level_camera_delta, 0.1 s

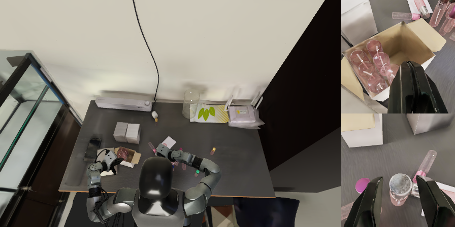R -69 1016 401, -76 57 31, 38 0 93, 35. L -263 996 359, 66 54 52, 62 -1 -78, 0. Camera 1103, 1 83 56, 100 -1 0

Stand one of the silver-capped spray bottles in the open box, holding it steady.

R500500500500500500499 L500499501501500500500
